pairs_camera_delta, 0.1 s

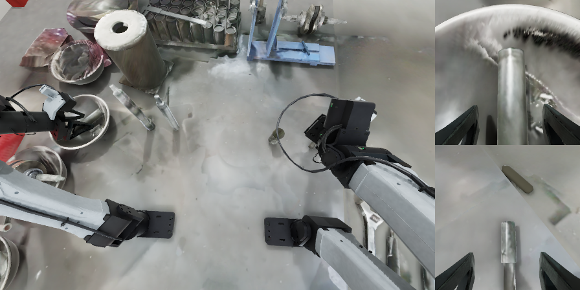R 329 -41 490, 49 -28 82, 73 64 -22, 61. L -455 -82 565, 44 -16 89, 72 65 -24, 59. Camera 540, -2 -31 -95

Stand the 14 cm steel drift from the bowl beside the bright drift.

R: position x=+0 y=+0 z=+0 rotation rx=+0.0 ry=+0.1 rz=+0.0 grip=-1 | L: position x=+0 y=+4 z=+15 rotation rx=-0.7 ry=-1.6 rz=+0.7 grip=-21
